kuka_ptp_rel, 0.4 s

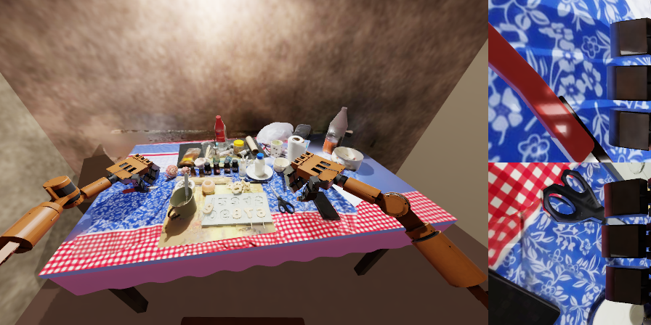R joints 139 -49 -126 -88 88 26 -34, 581 -233 126, -15 -2 -99, -97 21 14, 42, tips -133 -54 130, -143 -102 130, -120 -130 128, -97 -155 115. L joints -129 -47 -68 50 40 39 106, 739 515 14, -9 11 -99, 93 36 -4, 44, tips -133 62 127, -137 108 121, -114 137 122, -90 163 115. Torso joints 470. Base. Camera 82 -1 637, 82 0 -57, 0 -100 1

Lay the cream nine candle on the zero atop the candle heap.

R: GRIP(41.3)
L: PTP_REL {A1 -0.75, A2 2.03, A3 2.39, A4 3.30, A5 0.64, A6 -2.28, A7 -4.12}
L: GRIP(72.3)
L: SET_thumb({thumb_x 0.6, thumb_y -6.4, thumb_z 5.4})
L: SET_index({index_x -25.1, index_y 24.3, index_z 6.4})
L: SET_middle({middle_x -23.7, middle_y 24.1, middle_z 4.3})
L: SET_ring({ring_x -22.2, ring_y 23.5, ring_z 0.7})
